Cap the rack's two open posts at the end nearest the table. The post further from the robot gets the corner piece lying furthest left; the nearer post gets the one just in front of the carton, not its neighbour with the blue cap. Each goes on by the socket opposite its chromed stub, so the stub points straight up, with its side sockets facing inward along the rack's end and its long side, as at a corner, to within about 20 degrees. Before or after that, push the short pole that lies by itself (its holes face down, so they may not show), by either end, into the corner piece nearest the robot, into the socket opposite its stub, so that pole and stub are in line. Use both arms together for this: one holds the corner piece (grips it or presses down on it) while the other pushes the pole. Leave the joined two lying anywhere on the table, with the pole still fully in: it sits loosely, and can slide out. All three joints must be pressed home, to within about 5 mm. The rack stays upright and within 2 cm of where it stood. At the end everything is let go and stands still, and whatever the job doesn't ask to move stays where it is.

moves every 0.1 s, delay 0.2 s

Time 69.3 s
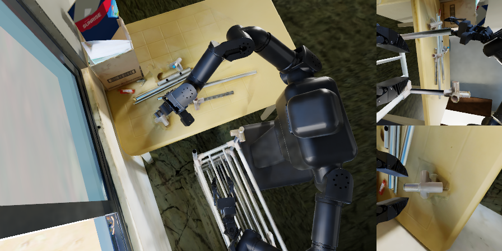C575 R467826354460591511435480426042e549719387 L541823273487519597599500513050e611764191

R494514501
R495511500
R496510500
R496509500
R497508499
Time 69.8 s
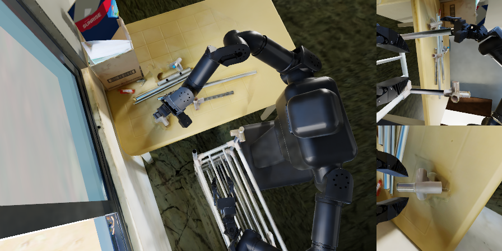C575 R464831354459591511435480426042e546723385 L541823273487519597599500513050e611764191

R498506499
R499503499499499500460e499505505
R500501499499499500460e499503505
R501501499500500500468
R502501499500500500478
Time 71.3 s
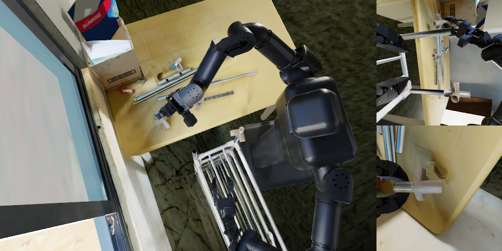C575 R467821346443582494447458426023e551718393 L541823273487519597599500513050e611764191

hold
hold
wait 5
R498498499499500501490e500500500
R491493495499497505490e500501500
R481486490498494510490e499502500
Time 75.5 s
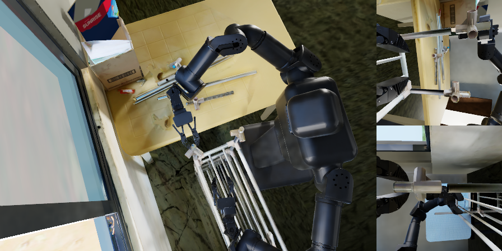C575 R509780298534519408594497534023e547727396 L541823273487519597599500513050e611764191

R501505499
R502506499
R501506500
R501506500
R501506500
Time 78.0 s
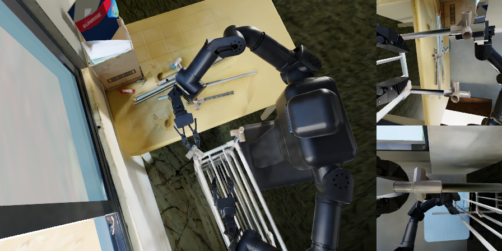C575 R510783298534519408594498535023e547729395 L541823273487519597599500513050e611764191

R500502500
R499503500
R499503501
R500503502
R501503502
R501503502
R502502503
R502503502
R501504500
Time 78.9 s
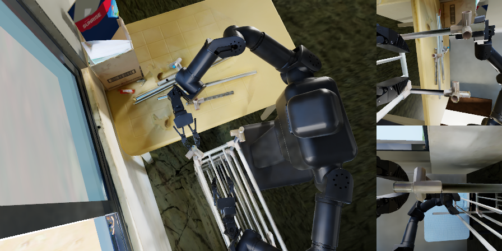C575 R509783298534519408594498535023e547729395 L541823273487519597599500513050e611764191

R501505500
R501506500
R501506501
R501506501
R501506501
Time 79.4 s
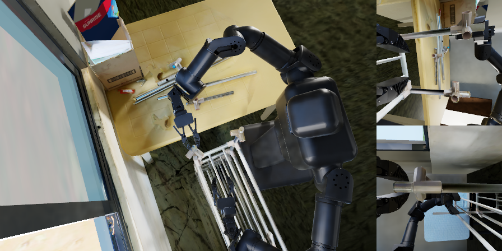C575 R509783298534519408594499535023e547729395 L541823273487519597599500513050e611764191

R501506501
R501506501
R501506501
R501506501
R501506501
R501504501
R501502501
R502502500
R503502499
R503502498
R504502498
R502502498
R501502499
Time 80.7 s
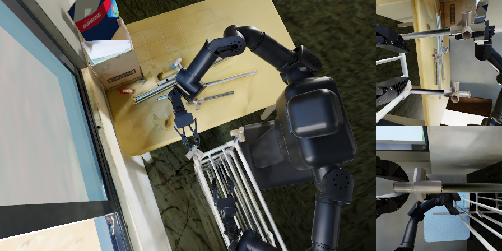C575 R510783297534519408594498534023e547729395 L541823273487519597599500513050e611764191

R500502500
R499502501
R499502501
R499503502
R500503502
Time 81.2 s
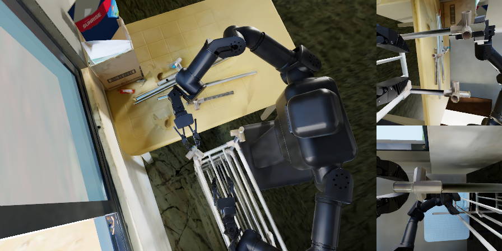C575 R510783297534519408594498535023e547729395 L541823273487519597599500513050e611764191

R501502503
R502502503
R503502503
R503502501
R503502501
R503502500
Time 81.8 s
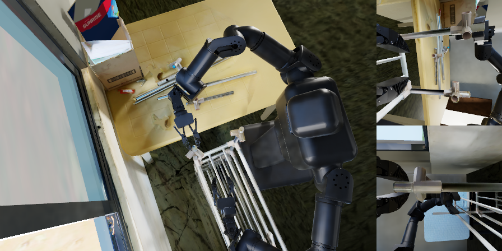C575 R510783298534519408594498534023e547729395 L541823273487519597599500513050e611764191

R502502499
R501503500
R500503500
R500505500
R501506500
R501506500
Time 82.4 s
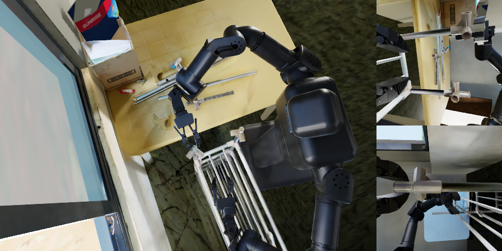C575 R510783297534519408594498535023e547729395 L541823273487519597599500513050e611764191

R501506500
R501506500
R501506500
R501506501
R501506501
R501506501
R501506501
R501504501
R501502501
R500502500
R500502500
R500502499
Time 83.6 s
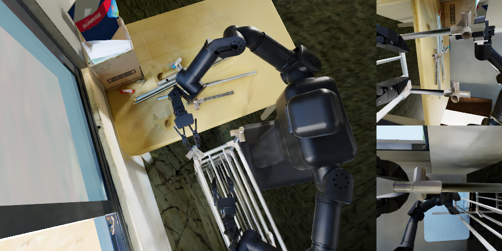C575 R510783297534519408594498535022e547729395 L541823273487519597599500513050e611764191

R500502497
R499502498
R499502499
R499502501
R498502502
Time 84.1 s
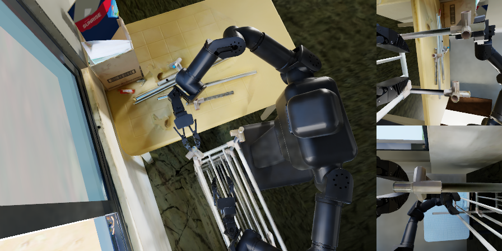C575 R510783297535519408594498535022e546729395 L541823273487519597599500513050e611764191

R499502503
R499503503
R500502503
R500502503
R501502503
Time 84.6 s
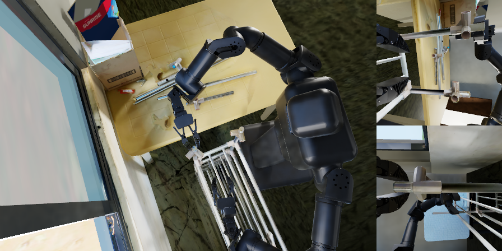C575 R510783297535519408594498535022e546729395 L541823273487519597599500513050e611764191

R502499501
R503499501
R503499500
R502499499
R502499499
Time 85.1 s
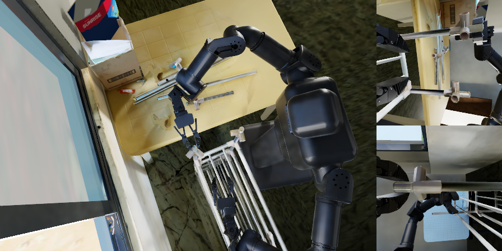C575 R510784298534519408594497534022e547729395 L541823273487519597599500513050e611764191

R502499498
R502499497
R501499497
R500498497
R500499499
R500499501
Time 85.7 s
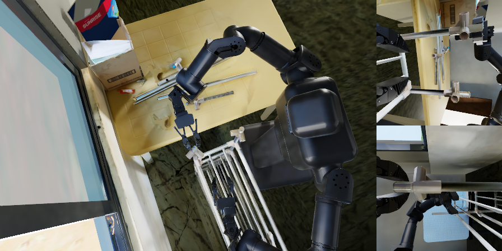C575 R510784297534520408594497534022e547729395 L541823273487519597599500513050e611764191

R500500501
R500501500
hold
hold
hold
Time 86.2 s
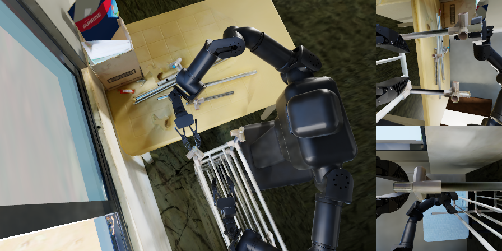C575 R510785297534520408594497535022e546730395 L541823273487519597599500513050e611764191

hold
R500504500499499500490
R500509499499498500490
R501512499499498500490
R501511498
R501511498499498500490
R501512498498498499490
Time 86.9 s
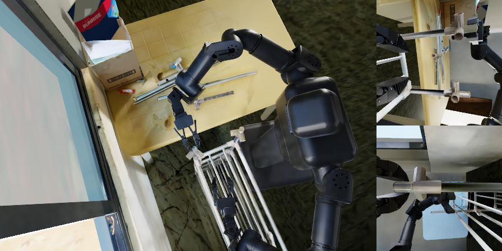C575 R510789297536518409593498537022e545733394 L541823273487519597599500513050e611764191

R500507499
R501503499
R502503499501500500522
R502503499501500500522
R501503500501500499519
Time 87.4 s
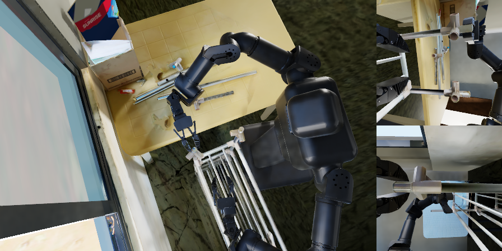C575 R510791297538516409592499538023e544737393 L541823273487519597599500513050e611764191

R500501500500500499508
hold
hold
hold
hold
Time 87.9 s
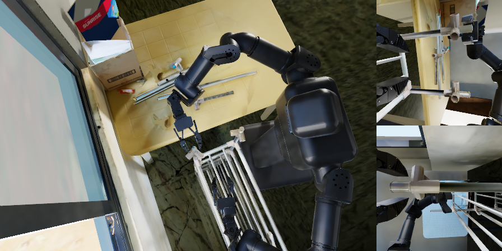C575 R510792297538516409592498538042e544736393 L541823273487519597599500513050e611764191

R497494507
R494488514
R491478516
R493474513
R495471511
R495472510
R495481510
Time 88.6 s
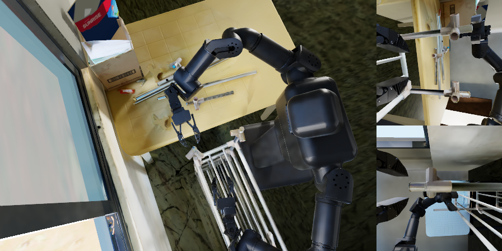C575 R508782303538516409592497538042e546732397 L541823273487519597599500513050e611764191

R495490510
R495495510
R495495509
R496496509
R496497508
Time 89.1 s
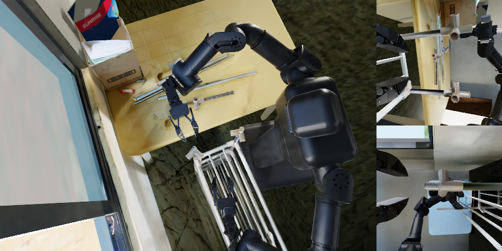C575 R506776307539516409592498539042e548729399 L541823273487519597599500513050e611764191

R496498507
R497498506
R497498506
R497498506
R497498506
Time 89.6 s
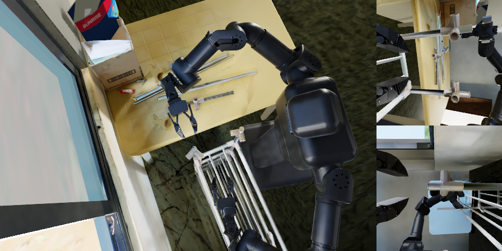C575 R505775310539516409592498539042e548729401 L541823273487519597599500513050e611764191

R497498505e502504507
R497498505e502504508
R497498504
R498499504
R498499504
